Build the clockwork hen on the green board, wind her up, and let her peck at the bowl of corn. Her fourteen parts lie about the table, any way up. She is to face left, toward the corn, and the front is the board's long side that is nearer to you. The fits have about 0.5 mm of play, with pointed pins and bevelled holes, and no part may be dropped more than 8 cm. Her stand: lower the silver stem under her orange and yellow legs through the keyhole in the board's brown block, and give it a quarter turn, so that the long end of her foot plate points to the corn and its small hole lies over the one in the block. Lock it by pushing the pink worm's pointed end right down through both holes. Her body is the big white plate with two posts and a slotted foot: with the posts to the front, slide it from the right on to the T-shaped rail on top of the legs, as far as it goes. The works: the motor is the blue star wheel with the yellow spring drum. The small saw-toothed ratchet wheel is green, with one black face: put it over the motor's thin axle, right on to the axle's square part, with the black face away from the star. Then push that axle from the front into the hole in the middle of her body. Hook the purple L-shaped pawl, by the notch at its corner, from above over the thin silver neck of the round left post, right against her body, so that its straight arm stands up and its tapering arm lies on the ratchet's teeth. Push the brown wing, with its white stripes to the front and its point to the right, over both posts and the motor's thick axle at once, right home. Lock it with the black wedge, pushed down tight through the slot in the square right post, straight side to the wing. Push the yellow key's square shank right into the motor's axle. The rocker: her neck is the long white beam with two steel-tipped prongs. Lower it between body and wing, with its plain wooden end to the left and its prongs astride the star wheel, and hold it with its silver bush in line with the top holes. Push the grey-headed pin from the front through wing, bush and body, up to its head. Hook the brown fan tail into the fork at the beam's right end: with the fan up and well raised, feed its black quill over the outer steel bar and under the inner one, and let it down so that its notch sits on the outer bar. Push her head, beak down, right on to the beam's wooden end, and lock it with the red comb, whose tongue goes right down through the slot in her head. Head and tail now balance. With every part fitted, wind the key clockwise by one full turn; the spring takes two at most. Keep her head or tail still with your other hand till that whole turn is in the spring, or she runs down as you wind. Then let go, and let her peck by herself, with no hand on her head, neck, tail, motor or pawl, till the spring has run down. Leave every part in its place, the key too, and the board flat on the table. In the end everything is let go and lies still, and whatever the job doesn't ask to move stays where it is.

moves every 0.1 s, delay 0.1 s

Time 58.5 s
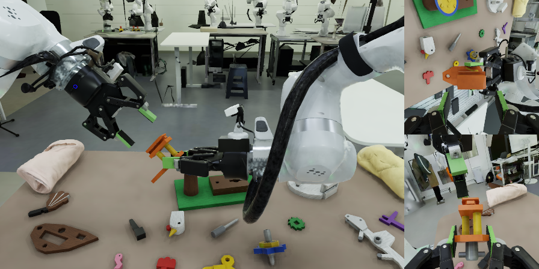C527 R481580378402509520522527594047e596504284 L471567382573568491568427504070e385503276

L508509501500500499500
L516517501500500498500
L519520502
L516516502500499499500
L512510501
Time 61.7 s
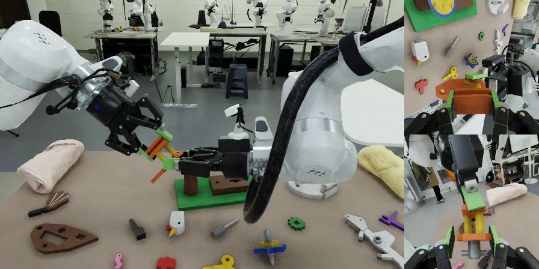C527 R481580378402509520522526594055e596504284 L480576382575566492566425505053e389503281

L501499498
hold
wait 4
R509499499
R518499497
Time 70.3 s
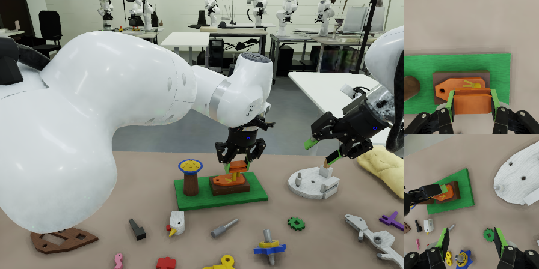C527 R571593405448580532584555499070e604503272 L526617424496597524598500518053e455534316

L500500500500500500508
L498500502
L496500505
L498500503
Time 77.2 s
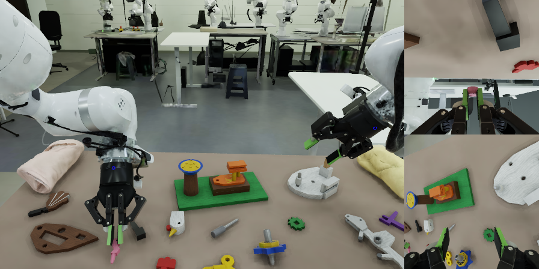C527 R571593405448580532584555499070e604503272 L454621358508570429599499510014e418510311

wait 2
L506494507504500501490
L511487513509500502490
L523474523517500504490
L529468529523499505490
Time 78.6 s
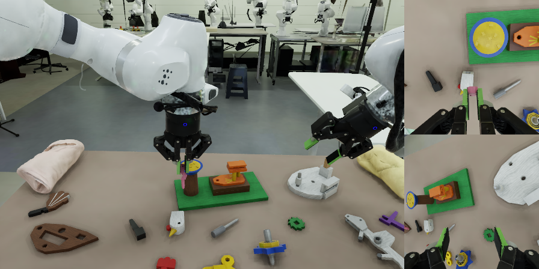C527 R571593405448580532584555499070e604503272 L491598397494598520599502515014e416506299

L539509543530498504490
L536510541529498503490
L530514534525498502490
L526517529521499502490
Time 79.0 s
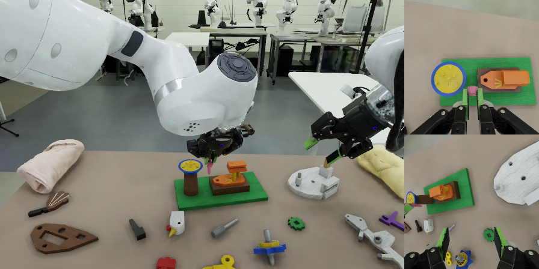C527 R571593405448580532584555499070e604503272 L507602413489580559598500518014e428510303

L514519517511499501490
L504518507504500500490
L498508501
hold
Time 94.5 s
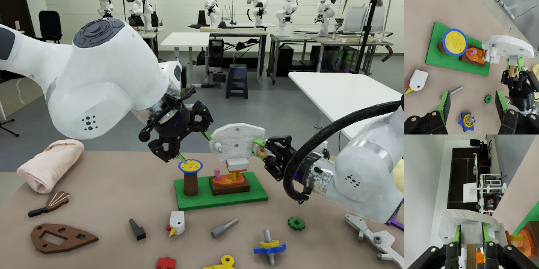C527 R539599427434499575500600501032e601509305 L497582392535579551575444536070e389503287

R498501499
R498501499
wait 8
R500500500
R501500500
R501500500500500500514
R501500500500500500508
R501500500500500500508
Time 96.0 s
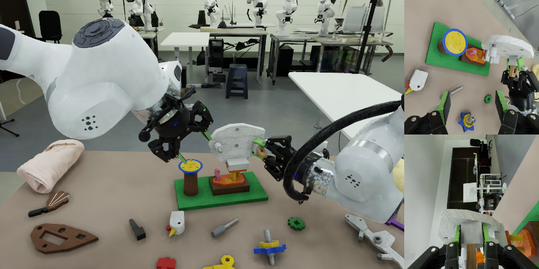C527 R538599427434499575500600501035e601509305 L497582392535579551575444536070e389503287

R502501501
R505501502
R503501501
hold
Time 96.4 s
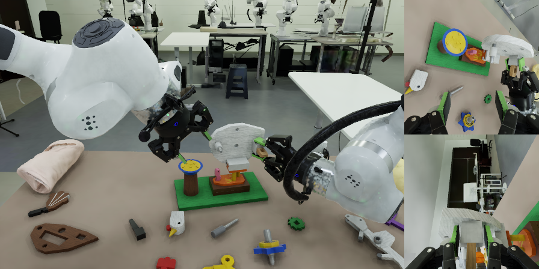C527 R539599427434499575499600501040e601509305 L497582392535579551575444536070e389503287

hold
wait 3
R506500494 L511502499496496499488
R511500487 L522505499492492498488
R519497477500500501510 L542510498485485499490
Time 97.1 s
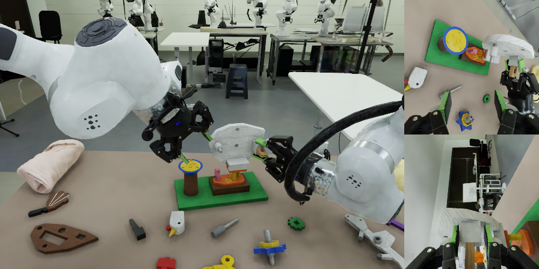C527 R540600426434500575500600501040e601508303 L499582391534580549572444541063e392503288

R523494471500499501510 L553514498481480498500
R528482464498493503508 L560517497479478500500
R531470459496488506500 L558520498480477500500
R534465456494485506500 L554522498482478501500
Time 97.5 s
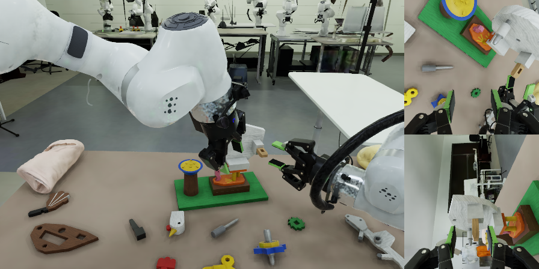C527 R550595414429499571496600498051e603505292 L520590389524591534554459573058e414505295

R533469454493485506500 L552523497484479502500
R533474453493484506500 L547525498485480503500
R535476453493484505500 L546524499486481504500
R536480451492483505500 L541523499488482504500
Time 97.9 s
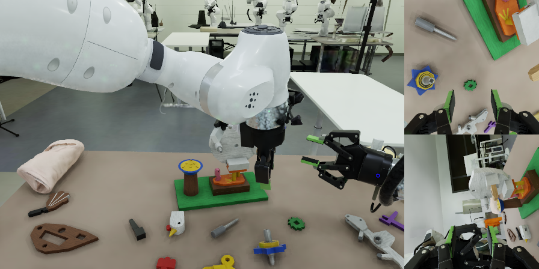C527 R564583395416499554490598486051e604503275 L541601388513598517528480594058e439516303

R536481451492483505500 L538522499490484504500
R534487453492484504500 L533521499492486504500
R533490457492485503500 L530521499492487504500
R523494469494489502500 L524528499494490504500
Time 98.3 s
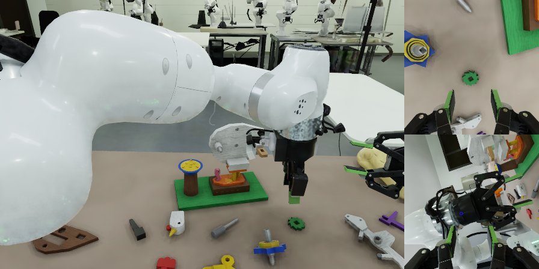C527 R578576375406498533488595471051e606503270 L556611387505600505506494600058e456532311

R517497479496492502500 L519535500495492503500
R505500491498496501500 L510532500498496501500
R501499497 L504523500
L499507499
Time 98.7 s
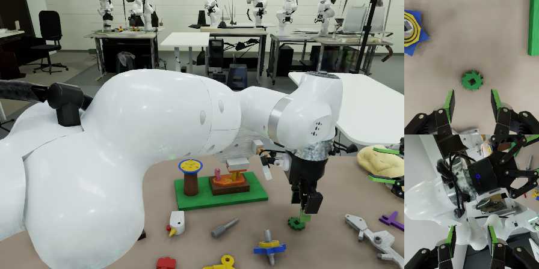C527 R584576368403498524490593465051e608503271 L562625387501600500497500600058e464546316

hold
hold
hold
hold
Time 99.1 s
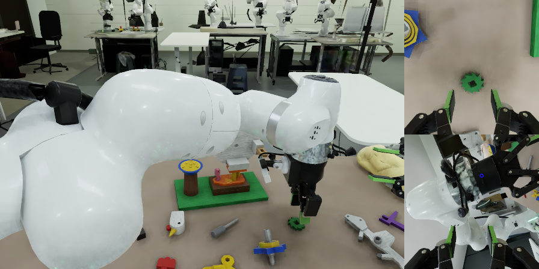C527 R584575368403498524490593465051e608503271 L562626387501600500497500600058e464546316

hold
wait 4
L499507500
L499515501
L500519501
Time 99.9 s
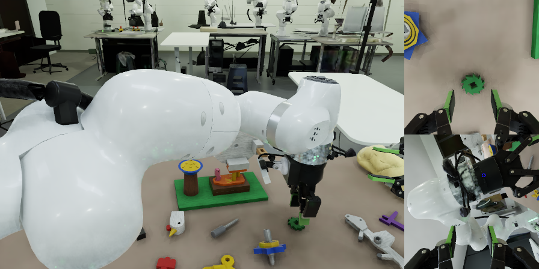C527 R584575368403498524489593465050e608503271 L561628386501600500497500600058e464546316

L501517501
L502511500
L502507500
L502504500
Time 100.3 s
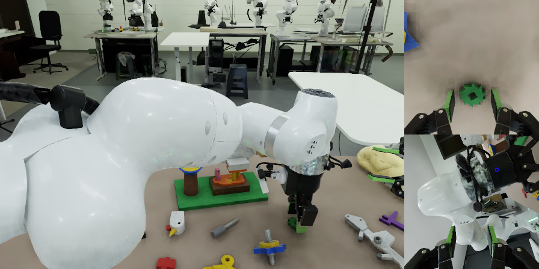C527 R584575368403498524489593466050e608503271 L561634387501600500497500600058e464547316

L502502500
L501501500499500500460
L501501500499500500460
L502500500500500500460
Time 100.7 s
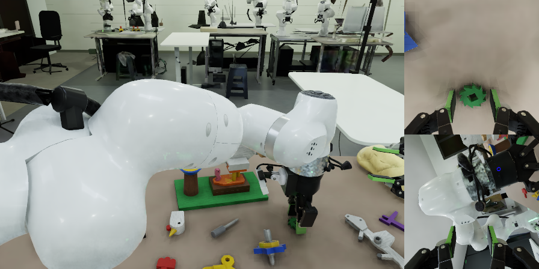C527 R584575368403498524489593466050e608503271 L561635387500600500497500600050e464547316

L502500500500500499460
L501501500500500499460
L500501500500500500460
L500500500500500500460
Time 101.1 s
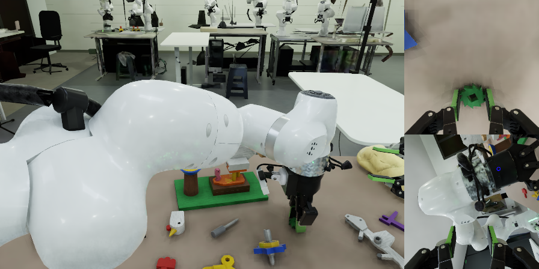C527 R584575368403498524489593466050e608503271 L562634387501600500497500600041e464547316

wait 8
L500488500
L500475500
L499467500
L497469501
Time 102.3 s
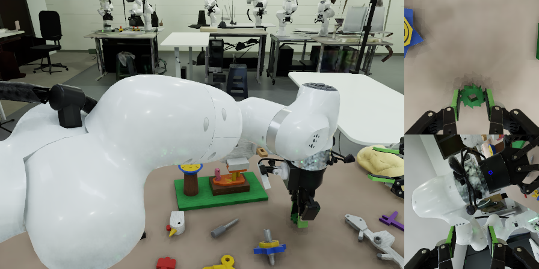C527 R584575368403498524489593466050e608503271 L562628386501600500497500600041e464546316

L499486501
L500497501
hold
hold
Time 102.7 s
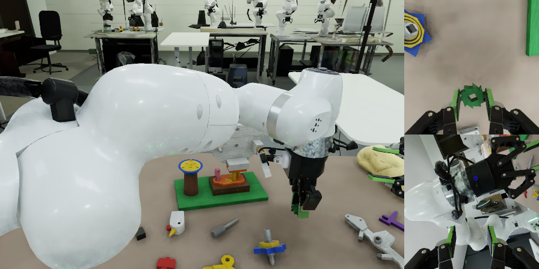C527 R584575368403498524489593466050e608503271 L561623386501600500497500600041e463545316

L500498500
hold
hold
hold
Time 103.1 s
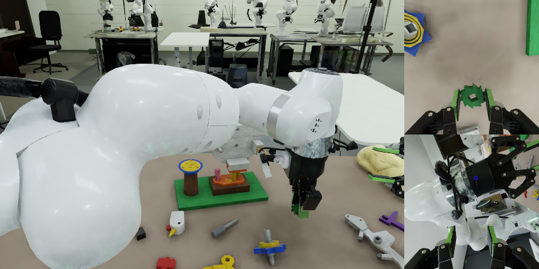C527 R584575368403498524489593466050e608503271 L562623387501600500497500600041e463545316

hold
hold
L497493499498499495490
L494487498497499490490
L487481496495499485490
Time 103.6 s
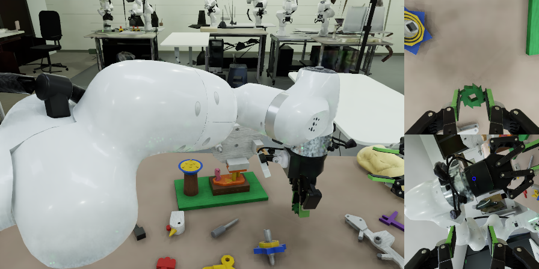C527 R584575368403498524489593466050e608503271 L561621387505600499496501600041e461541315

L485480493495498483490
L485478492494497479490
L484475492493497476490
L481473492491498474490
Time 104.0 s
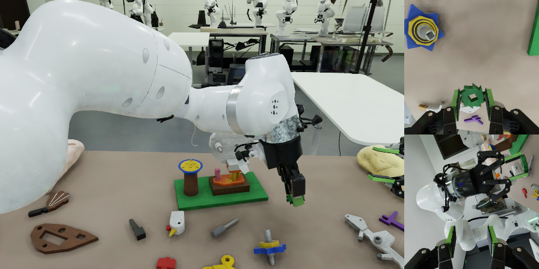C527 R584575368403498524489593466050e608503271 L556611385532594492493511599041e447524312

L480474492491498474490
R490499501497500501508 L483476491491498475490
R480498503493500502508 L485477492492498475490
R462501505488500503506 L485477492491498475490
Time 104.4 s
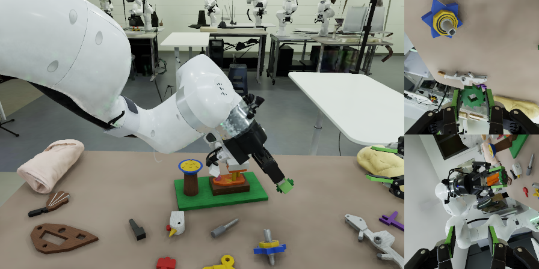C527 R581575368403498524488592462055e607503270 L548600382564575483496526597041e431513309

R452503506484501504500 L483476492491498474490
R444510506481501505500 L480475492490499471490
R444514507480501506500 L479474492489498469490
R451516508484500505500 L479478493489499470490
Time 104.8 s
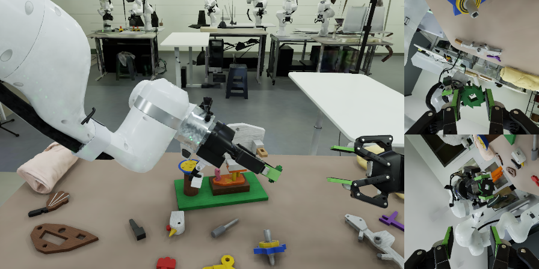C527 R561578370403497525483579441058e604503267 L540590379588542476506540592041e422509307

R458516509488500504500 L480479493490499473490
R471508509494500502500 L487484495493500480490
R478501508 L491490497495500486490
R490497505 L498495499498500493490
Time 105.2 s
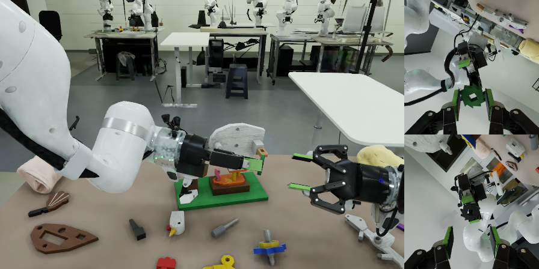C527 R545583373403496525479569430058e603503271 L532583376596507474520548586041e418509309

R497499502 L500498501
L501498502
L501497501
L501498501
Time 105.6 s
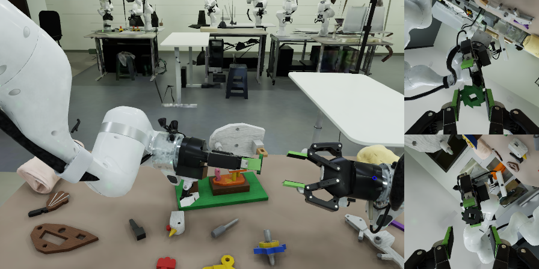C527 R543583374403497525479569430058e603503271 L531582376596503474522548585041e419509310

L501498501
hold
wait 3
R492500503
R484500505
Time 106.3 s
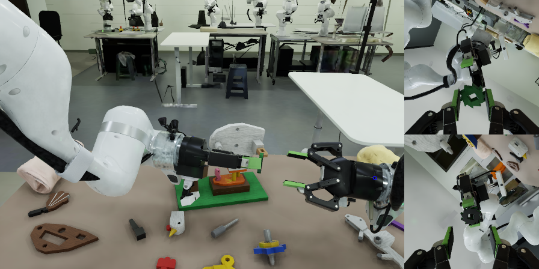C527 R543582374403496525479569430058e603503271 L532582376597503474522548585041e419509310

R479500507
R481500507
R485499506
R485500504
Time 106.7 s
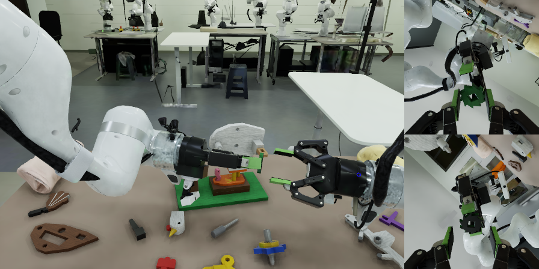C527 R536582376403496525480569430058e602503273 L532582376597503474522548585041e419509310

R486501504
R487500504
R492500503
R497500502
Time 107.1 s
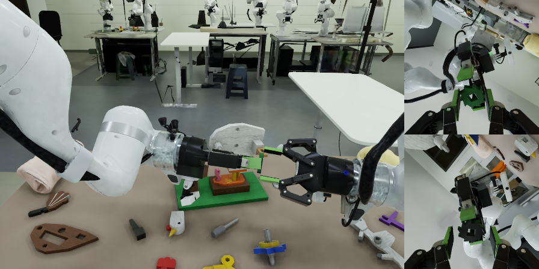C527 R531582377403496525480569430058e602503274 L532582376597503474522548585041e419509310

R500501501500501501460
R500501501500501501460
R500501500500500500460
R500500500500500500460
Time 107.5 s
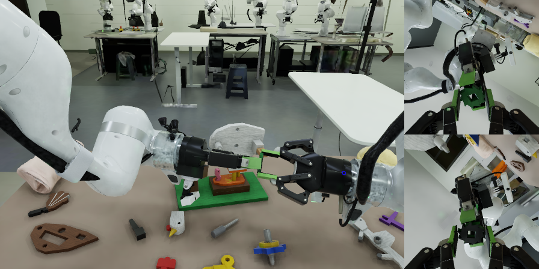C527 R530582377403496525479568430043e602503275 L532582376597503474522548585041e419509310

R500499500500500500460
R500500499500500500460
R500500499500500500460
hold
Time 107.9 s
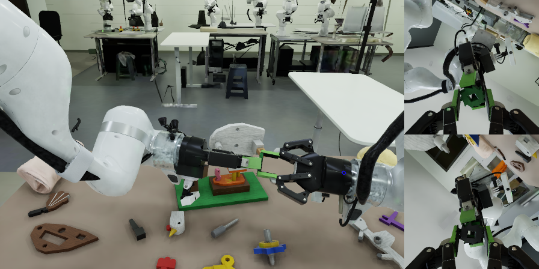C527 R530582377403496525479568430041e602503275 L532582376597503474522548585041e419509310

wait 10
L500500500
L500500500500500500514
L500500500500500500508
L500500500500500500508
hold
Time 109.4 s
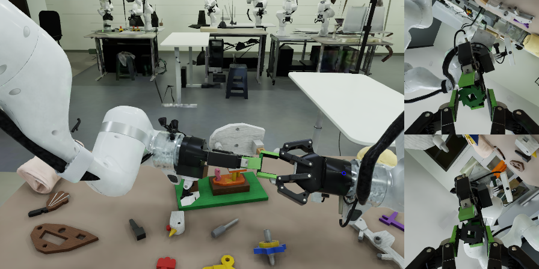C527 R530582377403496525479568430041e602503275 L532582376597503474522548585047e419509310

R501500502
hold
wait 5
L492499502
L483499505
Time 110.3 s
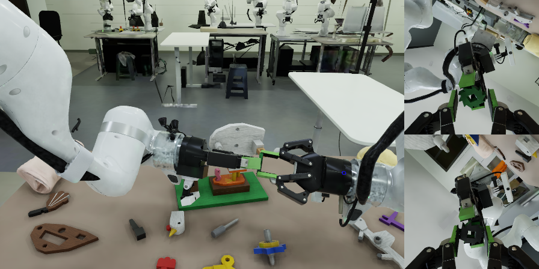C527 R530582377403496525479568430041e602503275 L531582376597502474522548585048e418509310

L477501505507500503483
L479503502514500506483
R506494507502499495490 L493505496522501510486
R512488515504499490490 L503508493528502512495
